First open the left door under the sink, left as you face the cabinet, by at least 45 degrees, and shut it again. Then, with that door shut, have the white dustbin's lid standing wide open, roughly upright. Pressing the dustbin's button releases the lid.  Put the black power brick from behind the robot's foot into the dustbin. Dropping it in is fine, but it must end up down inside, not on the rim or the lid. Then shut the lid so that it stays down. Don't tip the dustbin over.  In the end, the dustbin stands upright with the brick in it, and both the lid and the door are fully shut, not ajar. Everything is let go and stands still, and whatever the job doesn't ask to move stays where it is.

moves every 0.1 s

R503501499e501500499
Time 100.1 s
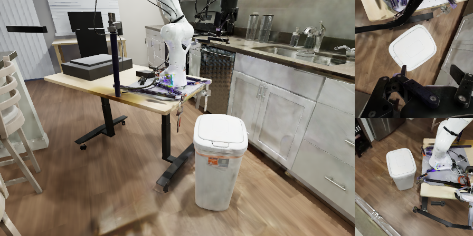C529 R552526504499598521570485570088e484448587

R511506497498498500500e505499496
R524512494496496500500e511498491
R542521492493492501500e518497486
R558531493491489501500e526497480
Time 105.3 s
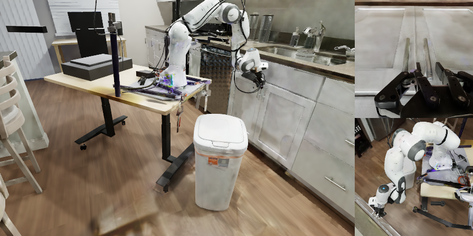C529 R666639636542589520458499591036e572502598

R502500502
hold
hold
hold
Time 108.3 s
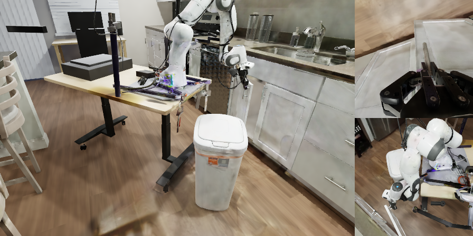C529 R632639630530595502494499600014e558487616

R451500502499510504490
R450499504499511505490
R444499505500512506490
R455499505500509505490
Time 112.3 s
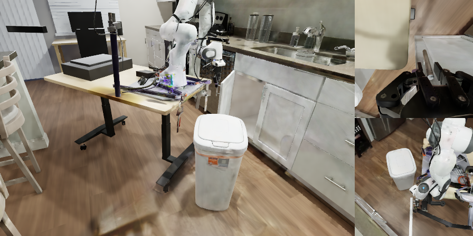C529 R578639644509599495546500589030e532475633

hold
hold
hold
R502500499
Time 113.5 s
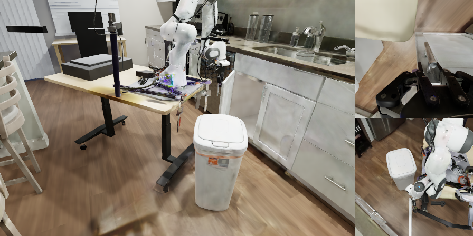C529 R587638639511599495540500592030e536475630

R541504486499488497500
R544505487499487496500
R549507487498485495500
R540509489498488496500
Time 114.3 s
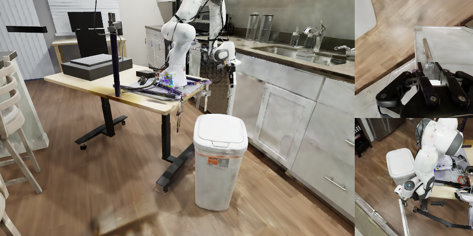C529 R607636633520598497520499598030e544477624

R545512492499488496500
R547513495499486495500
R553512496499484494500
R542513498499488496500
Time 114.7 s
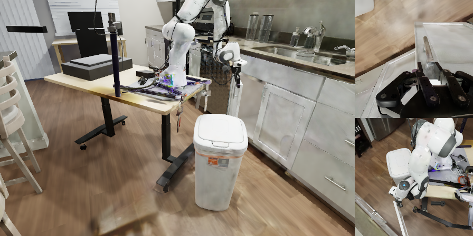C529 R620635630526597498507500600030e550480621

R544514499500488496500
R546514502500486495500
R551514504500484494500
R542514503500488496500
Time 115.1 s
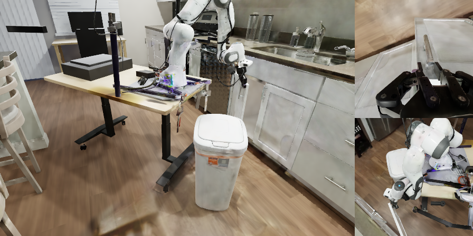C529 R632635629531595501495501600030e555484617

R544515505501488496500
R547515507501487495500
R552515509502485495500
R543515507501488496500
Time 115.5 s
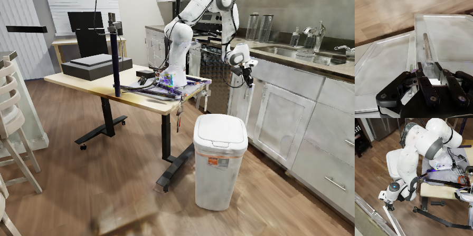C529 R643635631535594505484500599030e560487613

R545516508502488495500
R546516511502486495500
R550516515502485495500
R541516511502488496500
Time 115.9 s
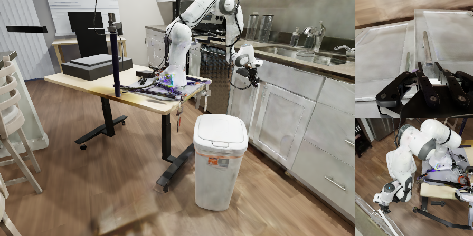C529 R655635633539592511472501596030e565492607

R541516511502489496500
R541517513502488496500
R537517514502489497500
R534517512502491498500
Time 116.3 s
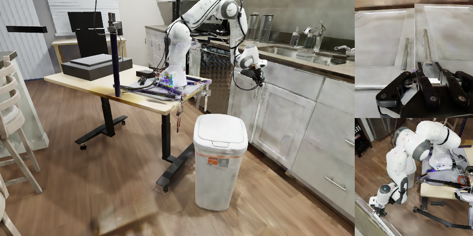C529 R665634636542589516462501592030e569498603

R527517509501493500500
R522517507501494501500
R517516506501495501500
R513516504501496501500
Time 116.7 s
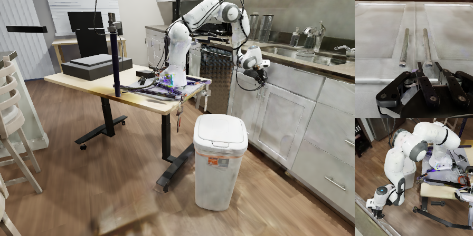C529 R670635638542589519457501591030e571501600

R510516502500497502500
R509515502
R497507497501499501500
R485500492501501501500
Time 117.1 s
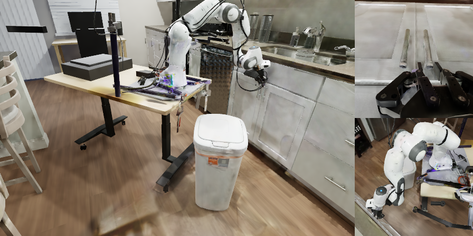C529 R670636638541589519457501590030e571501600

R476495488
R476495488
R470478485
R467462483
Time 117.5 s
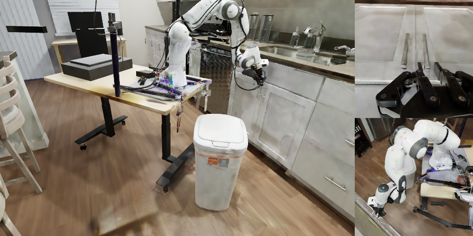C529 R665632636542589519457501590030e569496599

R472467485
R477477488
R483491493
R488502496
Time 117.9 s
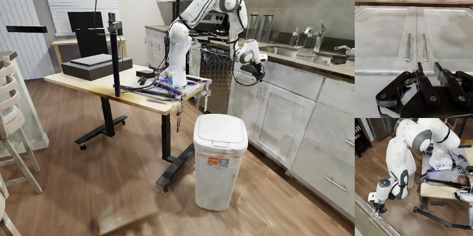C529 R660623633542589519457501590030e565487597

R492506498
R495507499
R498505499
R500503499
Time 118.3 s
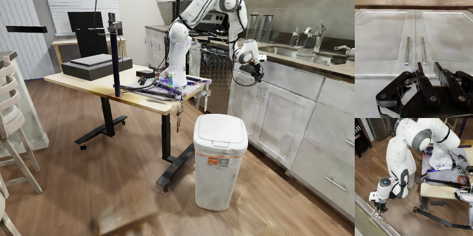C529 R658624633541589519458500591030e565487596

R502503500
R502503500
R502503501
R502503501
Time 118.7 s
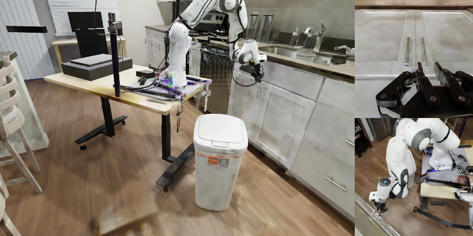C529 R658624633541589519458500591030e565487596

R502502501
R503501501
R503500500
R503500501
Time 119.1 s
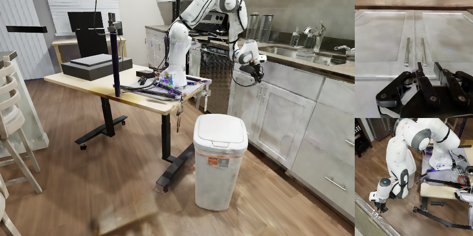C529 R658625633540589519457500590030e565487596

R503500501
R502500501
hold
hold
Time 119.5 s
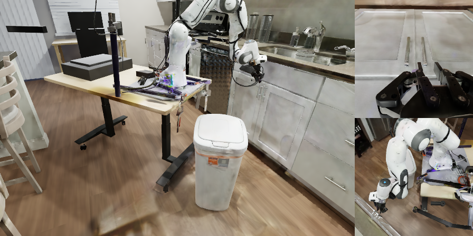C529 R659625633541589519457500591030e565488596

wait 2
R500500498e500500502
R501501492499500500500e500500500
R502503483497499500500e501500496
R502505472495498501500e501500491
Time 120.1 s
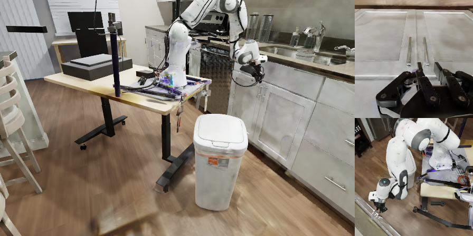C529 R659625631541589519457501590030e565488595

R503507458493496501500e502500485
R503509444492496502500e502500479
R502511433491495504500e502500475
R500512425489493505500e501499472
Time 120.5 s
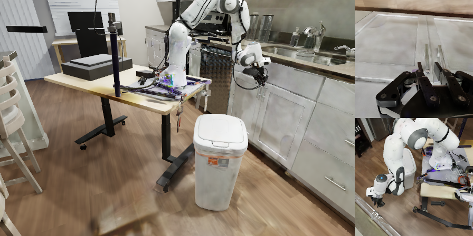C529 R661628615540591513453507588030e566488590

R497512419488492506500e500499470
R493512414488491507500e499499467
R489513408488489508500e498499465
R484513402488488509500e497499462
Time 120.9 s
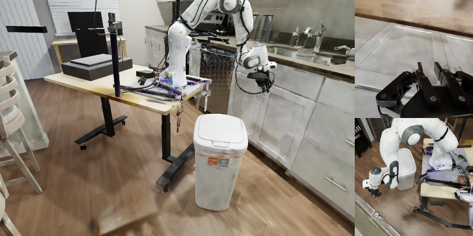C529 R659632589534594506445515582030e566488580

R478513398489488510500e495499461
R472514396490487511500e493499460
R465514396491487511500e491500459
R459513397492486512500e489500458
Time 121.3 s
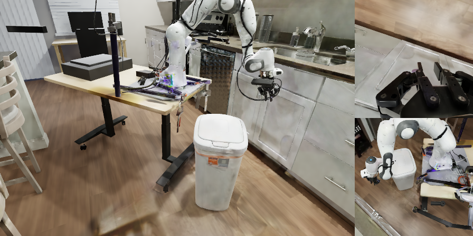C529 R652636557525597499434518573030e565488567

R453513399493485513500e487500457
R447512401495485513500e484500457
R441511404497485513500e482500458
R436510407498485513500e480500459
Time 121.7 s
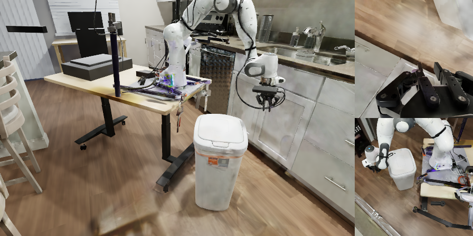C529 R638639530515599496423514563030e561489556

R431509413500485512500e478500460
R428508419502485512500e476499462
R425507426504485511500e475499463
R424506432505485510500e473499465
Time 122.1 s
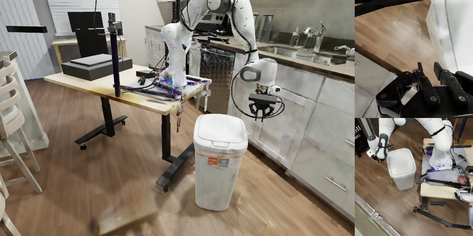C529 R614643501503600498413503548030e553489542

R423505439506485509500e472499467
R423504446507486508500e472499470
R424503452507487507500e472499472
R426502459508487506500e472499475
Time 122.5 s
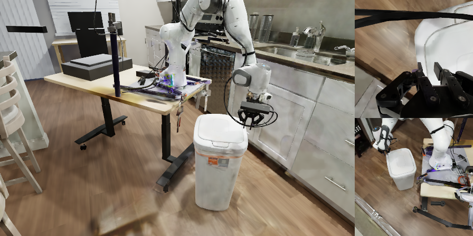C529 R591644483495600504406494535030e545489532

R429502465508488505500e473500477
R433501470508489504500e474500480
R438501475508490503500e475500482
R444500480508491503500e477500484
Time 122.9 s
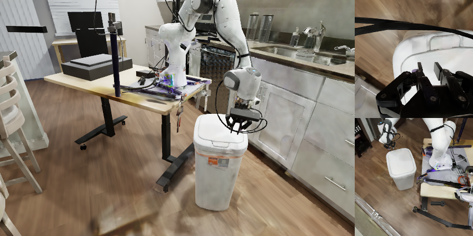C529 R572645474491599510403489523030e537489526

R450499485508492502500e480500487
R457499488507494502500e482500490
R464499491506495501500e486499492
R471499494505496501500e489499494
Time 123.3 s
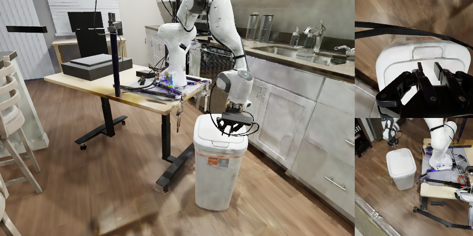C529 R560645470490598515402488516030e531489522

R479498497504498501500e493499496
R487498499502499502500e496499498
R491498500
R493498500
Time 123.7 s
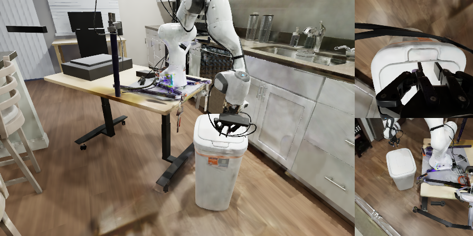C529 R557646469490598516402488514030e530489522

R493498500
R493498500
R493498500
R494497500
R494497499
R495498498
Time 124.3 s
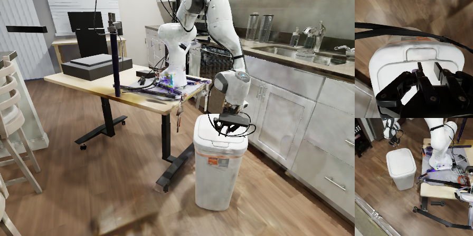C529 R556645469489598517402487513030e530489521

R497498499
R499498500
hold
hold
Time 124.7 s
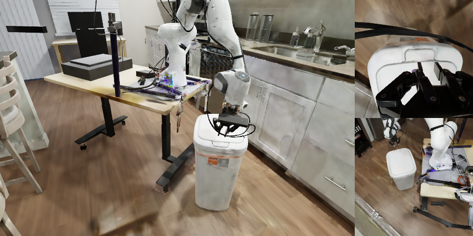C529 R555645469488598517402486513030e530489521

hold
hold
hold
hold
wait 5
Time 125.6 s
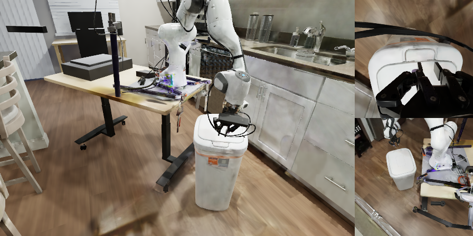C529 R556645469488598517402486514030e530489521

hold
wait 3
R498515501501500500471
R497528501500500500471
R497535500500500499473
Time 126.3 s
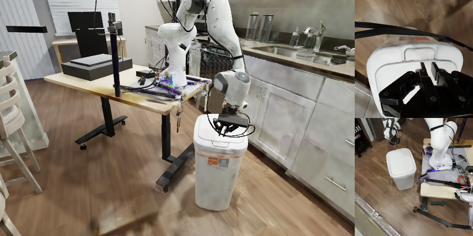C529 R555646470488598518402485514018e530489521

R499540497500500499482
R502540493499500499492
R504537489
R504530488497500498500
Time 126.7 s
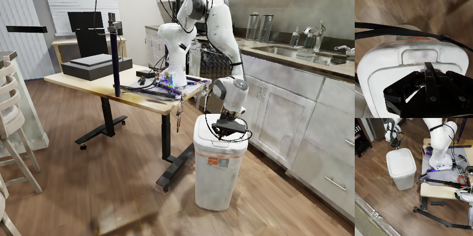C529 R554655472487597520402484514000e531495519

R504527488497500498500
R504524488497500498500
R504522489498500498500
R504520489
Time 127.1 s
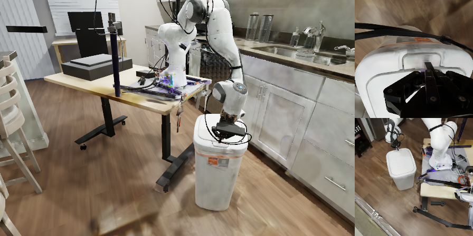C529 R554658472487597520402484514000e532498517

R504520489
R504520490498500498500
R503521490498500498500
R503520491498500498500
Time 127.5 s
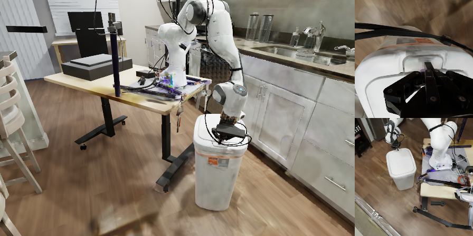C529 R554661471487597520402484514000e532501517

R503518491497500498500
R503516491497500498500
R503514491497500498500
R503514491497500498500
R503514491497500498500
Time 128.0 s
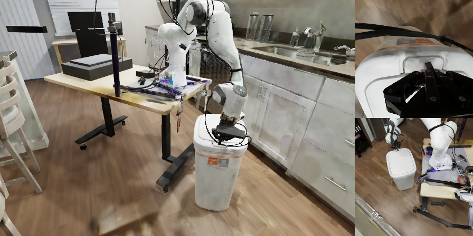C529 R554661471487597520402484514000e532501516

R503514491497500498500
R502514492
R502514494
R501514495
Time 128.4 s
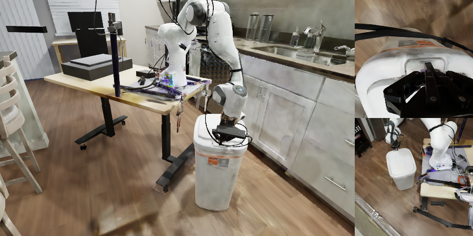C529 R555661470488598518402485514000e532502516

R501514496
R500513497
R500513497
R500513497
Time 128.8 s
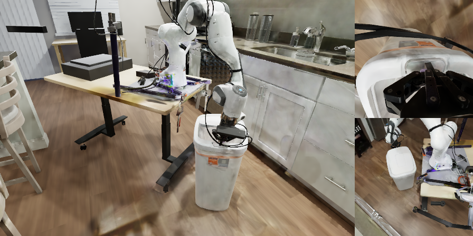C529 R555662470488598518402486514000e532502516

R500513498
R500512498
R500512499
R500511499
